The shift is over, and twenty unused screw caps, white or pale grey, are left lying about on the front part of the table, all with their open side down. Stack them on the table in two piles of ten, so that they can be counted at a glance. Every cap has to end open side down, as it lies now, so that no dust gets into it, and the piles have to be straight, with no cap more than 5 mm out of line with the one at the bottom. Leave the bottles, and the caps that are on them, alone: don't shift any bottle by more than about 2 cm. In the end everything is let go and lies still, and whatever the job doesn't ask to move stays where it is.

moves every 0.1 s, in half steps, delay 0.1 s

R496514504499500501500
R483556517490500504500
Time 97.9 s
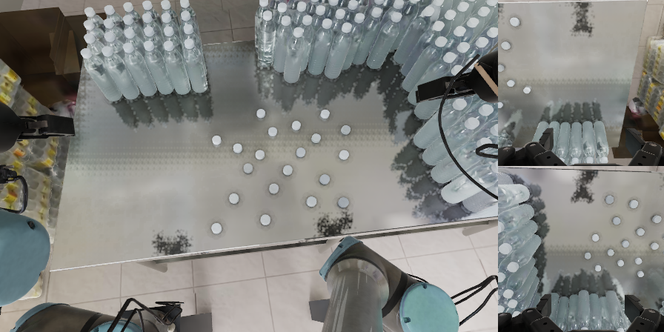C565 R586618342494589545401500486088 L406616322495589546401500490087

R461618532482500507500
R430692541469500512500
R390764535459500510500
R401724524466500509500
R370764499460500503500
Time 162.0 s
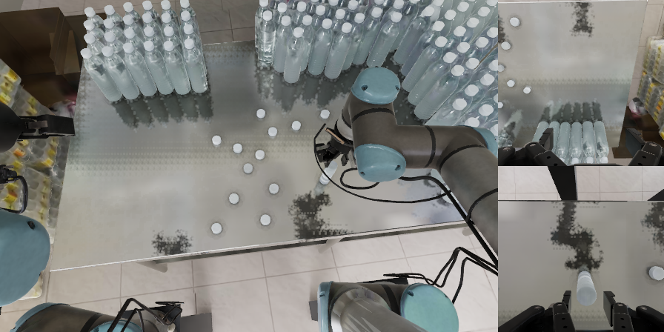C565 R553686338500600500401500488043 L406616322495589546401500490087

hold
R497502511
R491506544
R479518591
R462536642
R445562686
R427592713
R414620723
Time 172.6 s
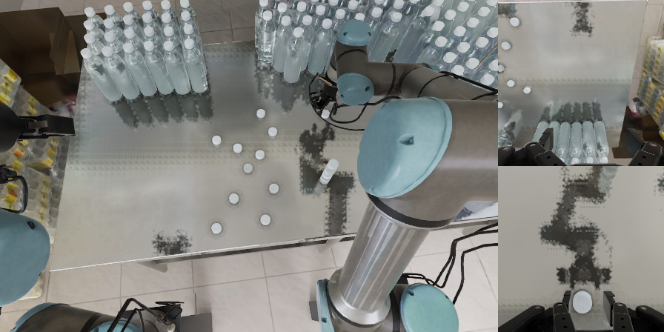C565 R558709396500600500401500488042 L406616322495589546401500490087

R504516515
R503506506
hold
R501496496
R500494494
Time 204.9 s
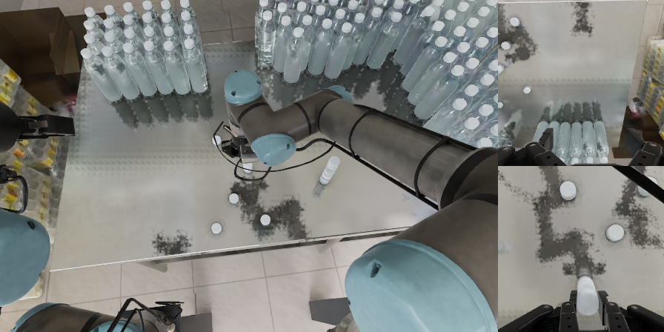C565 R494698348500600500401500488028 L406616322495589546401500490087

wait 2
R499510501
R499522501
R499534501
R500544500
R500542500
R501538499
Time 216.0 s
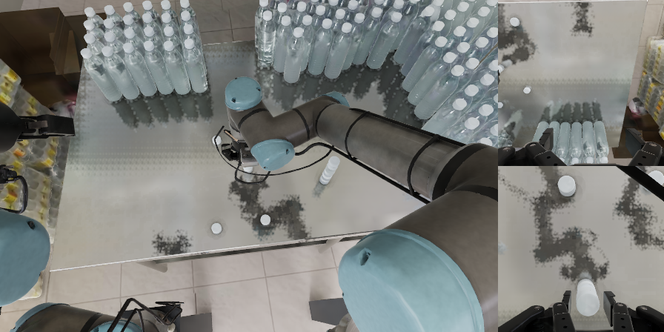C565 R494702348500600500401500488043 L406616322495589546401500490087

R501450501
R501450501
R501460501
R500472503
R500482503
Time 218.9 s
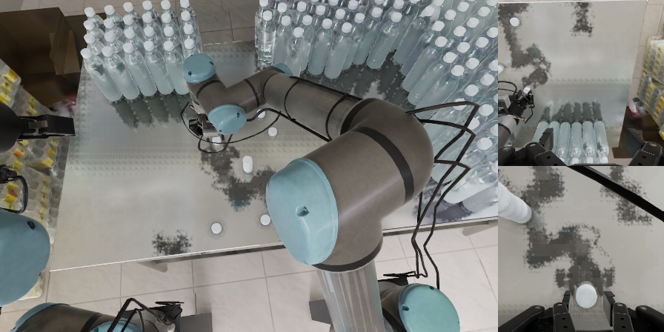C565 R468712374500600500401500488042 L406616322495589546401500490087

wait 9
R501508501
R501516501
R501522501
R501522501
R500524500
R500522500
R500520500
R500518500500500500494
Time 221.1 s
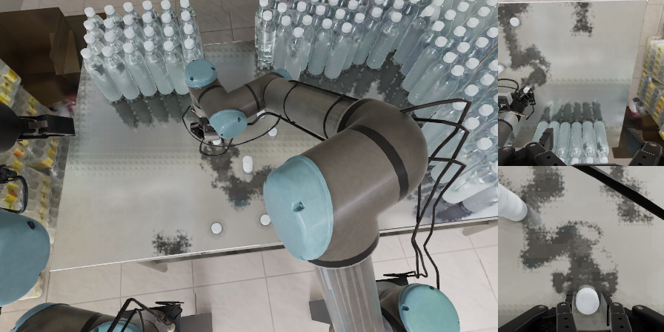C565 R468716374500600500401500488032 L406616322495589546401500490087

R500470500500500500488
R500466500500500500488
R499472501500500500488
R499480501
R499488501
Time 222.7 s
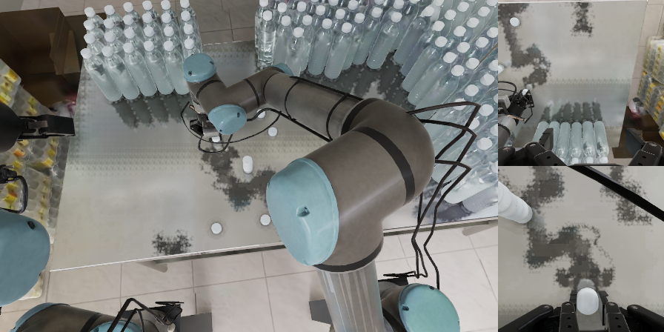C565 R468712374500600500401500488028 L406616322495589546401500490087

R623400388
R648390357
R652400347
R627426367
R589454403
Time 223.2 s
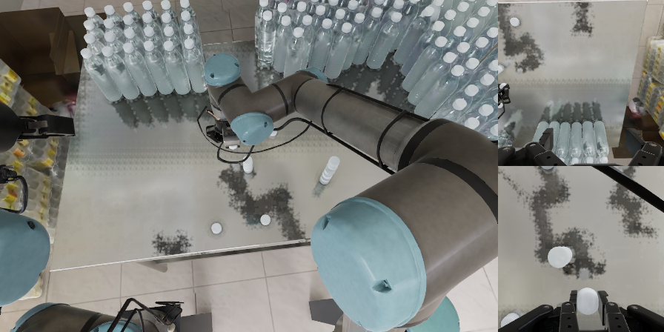C565 R485697358500600500401500488028 L406616322495589546401500490087

R553476440
R529490467
R514496483
R508500491
R504500496
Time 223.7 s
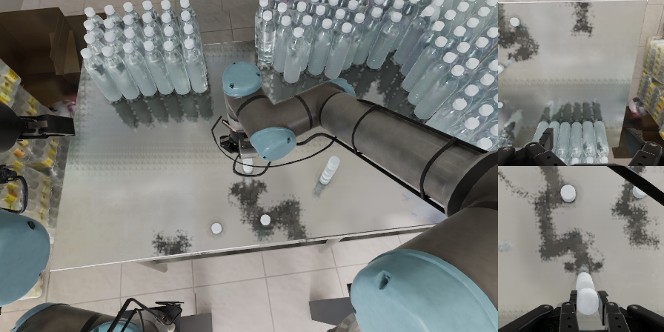C565 R493693348500600500401500488028 L406616322495589546401500490087

hold
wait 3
R499514501
R499526501
R500536503
R499534501
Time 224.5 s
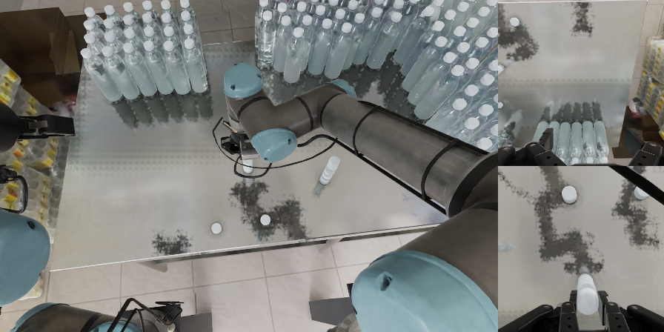C565 R494694348500600500401500488028 L406616322495589546401500490087

R499530501
R499528501
R499522501
R499520501
R500514500500500500515
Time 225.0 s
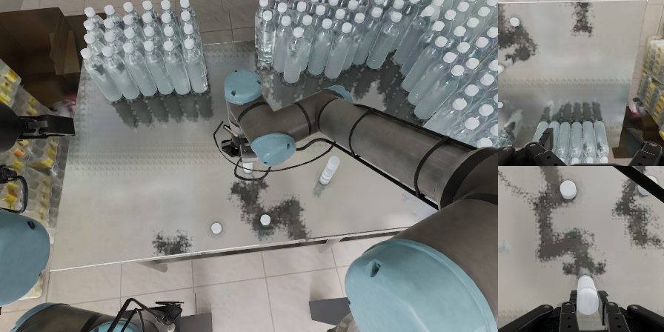C565 R494698348500600500401500488028 L406616322495589546401500490087

R500510500500500500515
R500494500500500500515
R500480500500500500515
R500468500500500500512
R499456501
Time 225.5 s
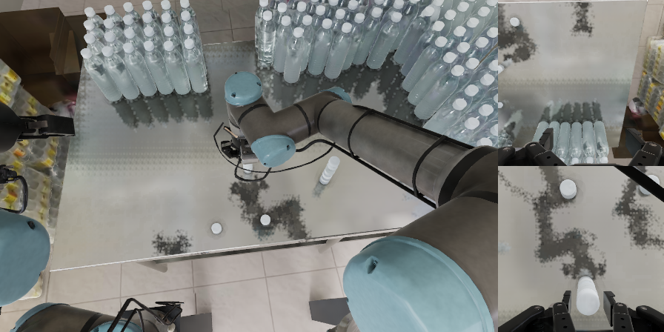C565 R494699348500600500401500488043 L406616322495589546401500490087

R499452501
R499450501
R499448501
R499460501
R499472501
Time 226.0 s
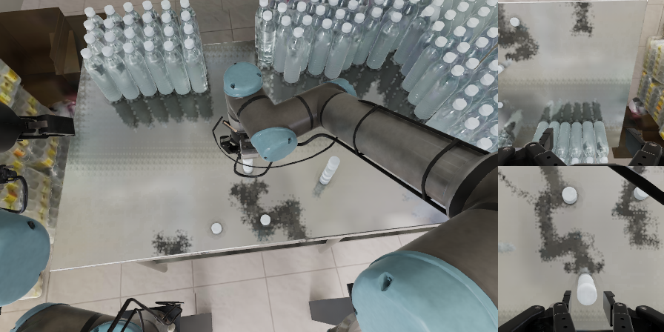C565 R494692348500600500401500488042 L406616322495589546401500490087

R499482501
R499490501
R499494501
hold
hold
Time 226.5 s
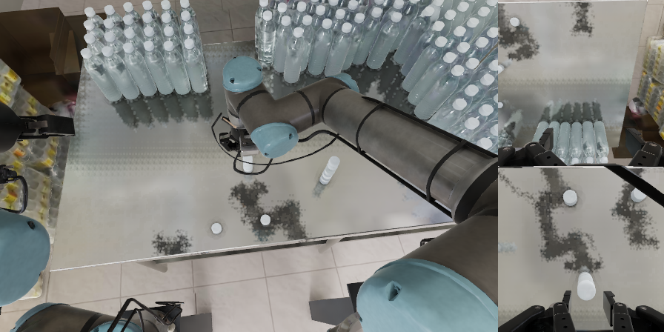C565 R494689348500600500401500488042 L406616322495589546401500490087

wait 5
R501504499
hold
hold
hold
hold
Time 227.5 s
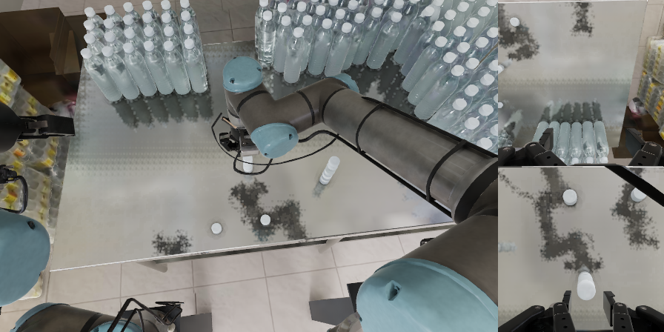C565 R494689348500600500401500488042 L406616322495589546401500490087

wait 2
R519524546
R568586642
R630648727
R620636706
R598606657
R594596627
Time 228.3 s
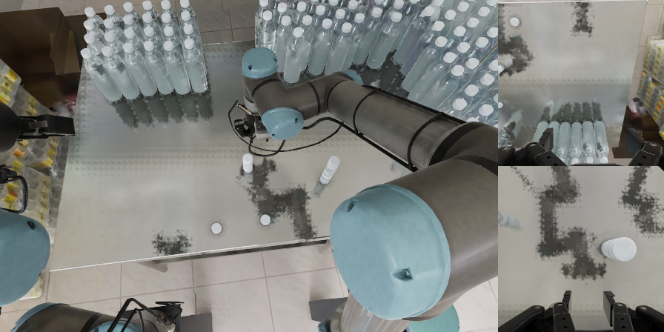C565 R504702368500600500401500488042 L406616322495589546401500490087

R565564583
R545544557
R527524535
R513512518
R507504510
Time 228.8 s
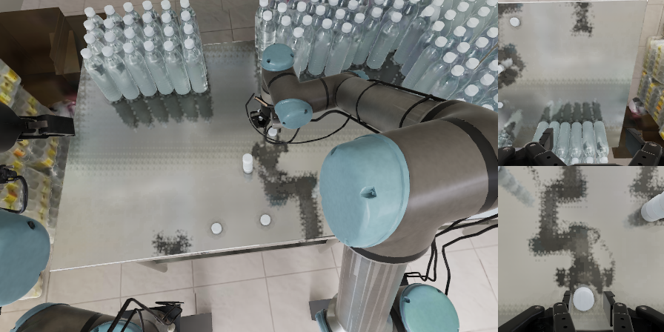C565 R513712380500600500401500488042 L406616322495589546401500490087

R503502506
hold
hold
hold
hold
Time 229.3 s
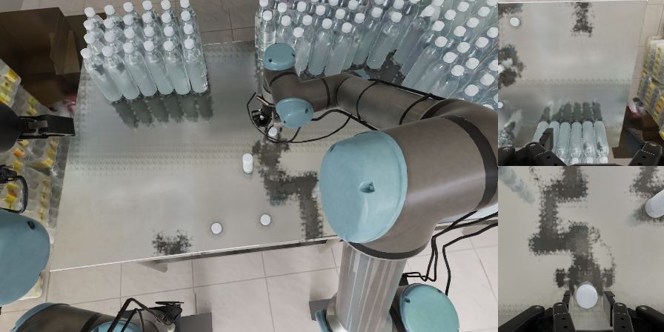C565 R514712382500600500401500488042 L406616322495589546401500490087

hold
R500506500
R500514500
R500520500
R501524499
R500526497
R500522497
R500518497500500500494
R500514497500500500494
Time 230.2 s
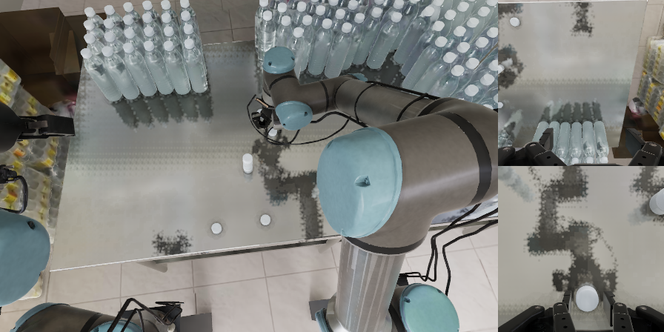C565 R514715382500600500401500488042 L406616322495589546401500490087

R500512497500500500473
R500508497499500501473
R500494497499500501476
R501480499499500501479
R501468499500500500487
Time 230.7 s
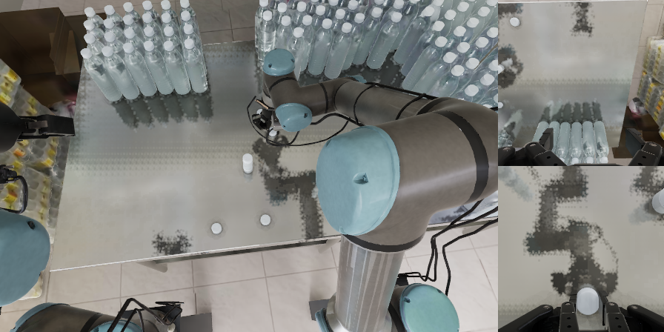C565 R514716382500600500401500488028 L406616322495589546401500490087

R500464500500500500487
R500472500500500500487
R500482500
R500490500
R500494500
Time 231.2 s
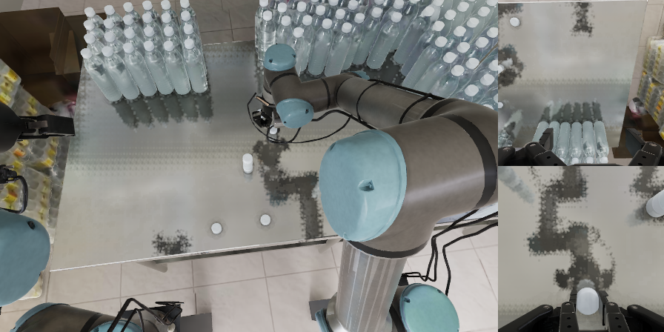C565 R514713382500600500401500488028 L406616322495589546401500490087

hold
hold
hold
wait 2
R467468462
R405396374
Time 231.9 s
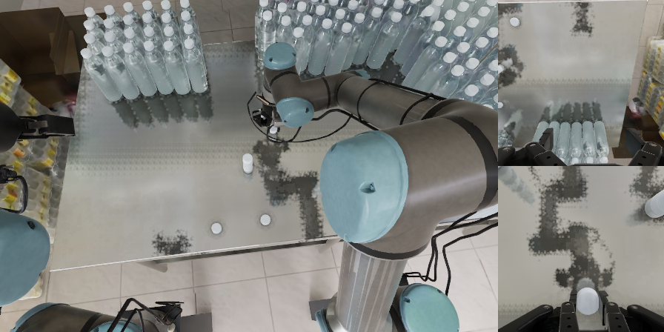C565 R514712381500600500401500488028 L406616322495589546401500490087

R356332279
R371348294
R406386339
R430406354
R456440402
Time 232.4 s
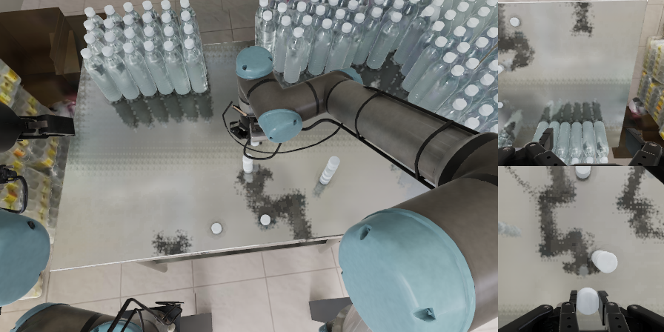C565 R498693359500600500401500488028 L406616322495589546401500490087

R472460431
R484478459
R491490477
R496496487
R498500493
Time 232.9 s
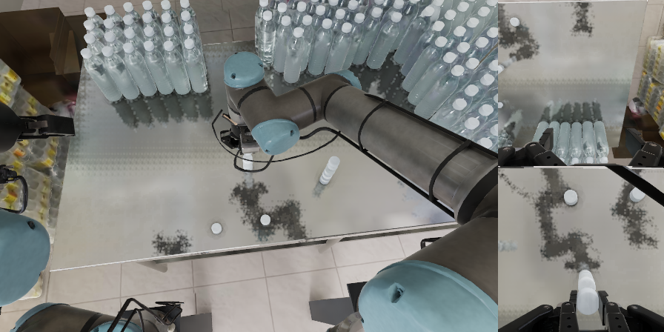C565 R494687349500600500401500488028 L406616322495589546401500490087

R499500496
hold
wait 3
R501514501
R501526501
R500536503
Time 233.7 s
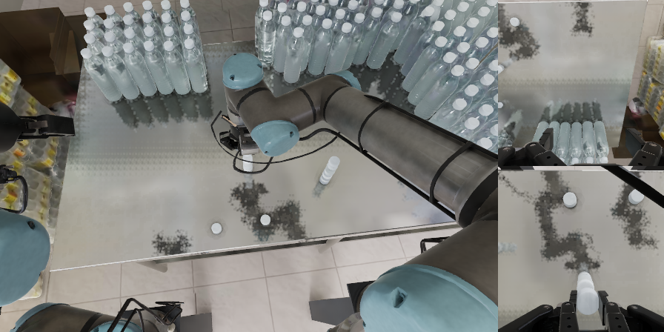C565 R494687348500600500401500488028 L406616322495589546401500490087

R500544503
R500544503
R500540503
R501536501
R501528501
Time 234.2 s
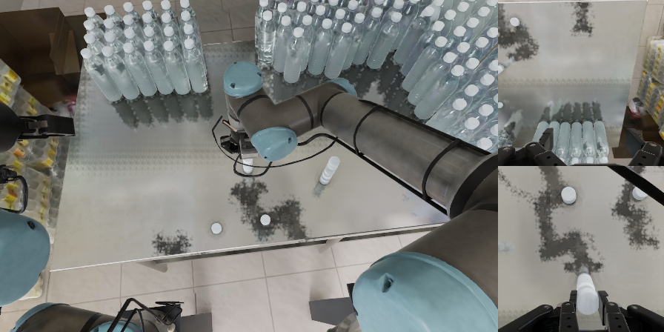C565 R493693348500600500401500488028 L406616322495589546401500490087

R501522501
R501516501500500500514
R501510501500500500514
R501494501500500500514
R501480501500500500514
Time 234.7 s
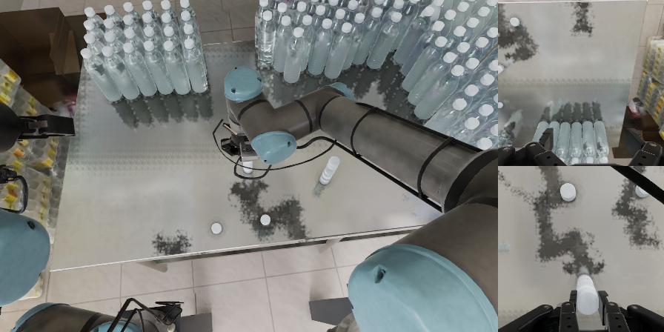C565 R493696348500600500401500488029 L406616322495589546401500490087

R501468501500500500513
R500456503
R500452503
R500450503
R500448503
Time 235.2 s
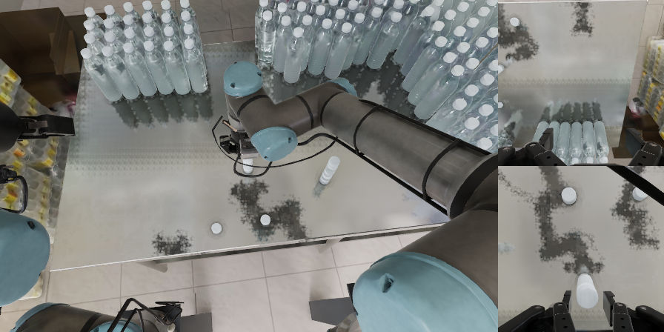C565 R494691348500600500401500488042 L406616322495589546401500490087

R500456503
R501468501
R501478501
R501488501
R500492503
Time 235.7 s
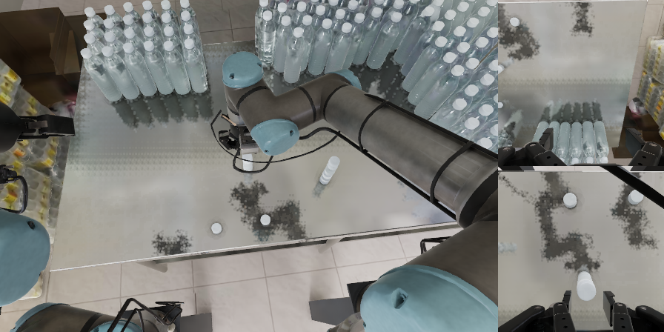C565 R494686348500600500401500488042 L406616322495589546401500490087

R500496503
R500496503
hold
hold
hold
hold
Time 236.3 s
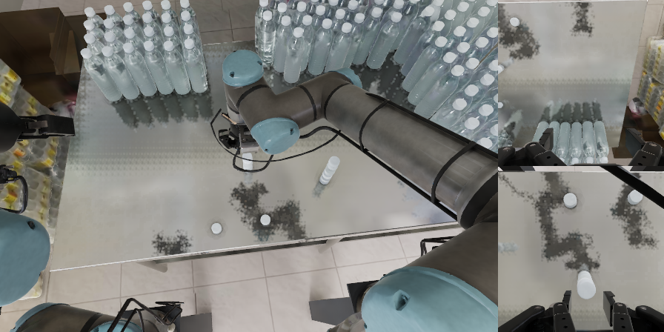C565 R494685348500600500401500488042 L406616322495589546401500490087

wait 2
R503510489
R508530460
R517560419
R529590372
R544616331
R557628304
R566630294
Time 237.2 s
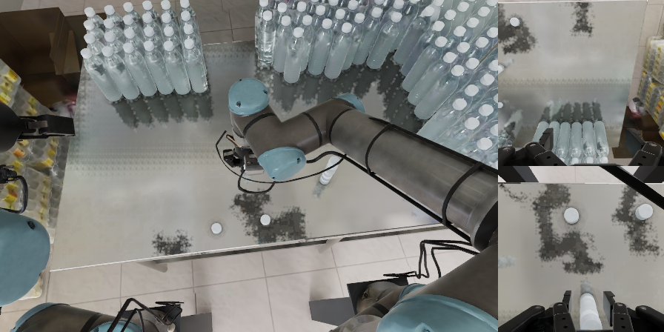C565 R497695335500600500401500488042 L406616322495589546401500490087

R567616308
R556590345
R540560393
R525536435
R514520466
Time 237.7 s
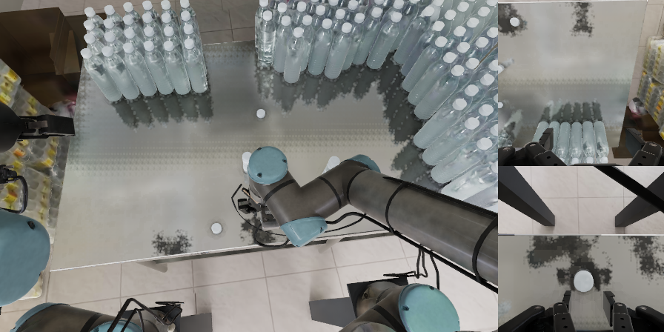C565 R505710310500600500401500488042 L406616322495589546401500490087

R507510482
R503504491
hold
R497498503
R497496506
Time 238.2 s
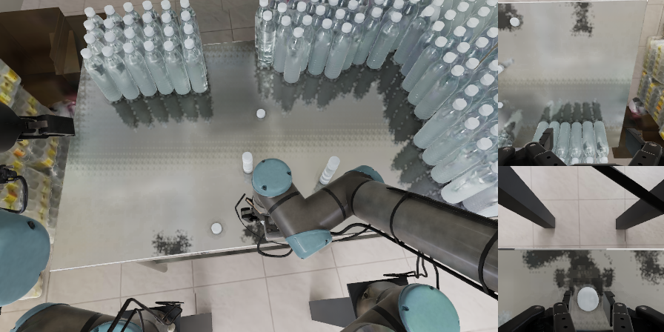C565 R507712306500600500401500488042 L406616322495589546401500490087

R496496507
R497498506
R499498504
hold
hold
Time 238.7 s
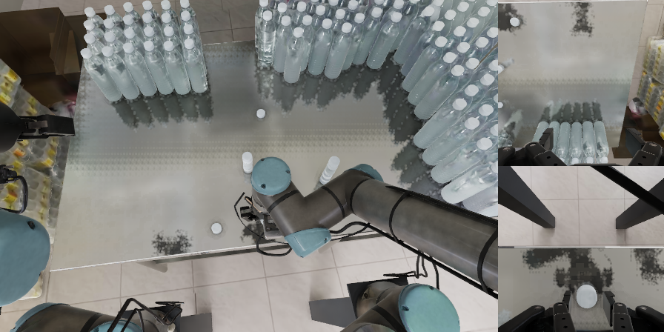C565 R506712307500600500401500488042 L406616322495589546401500490087

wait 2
R500510500
R500516500
R500522500
R501520499
R501520499
R501520499
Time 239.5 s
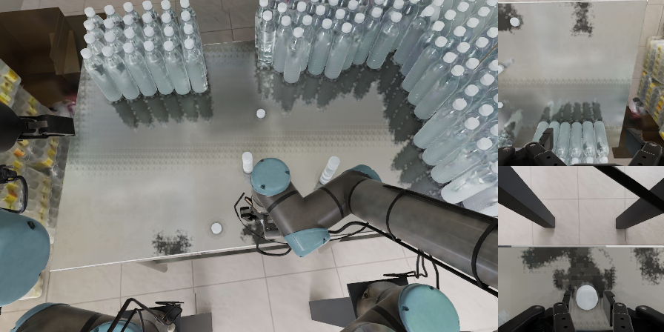C565 R506714307500600500401500488042 L406616322495589546401500490087

R500516500
R500514500500500500494
R500512500500500500494
R501510499500500500473
R500508497500500500473
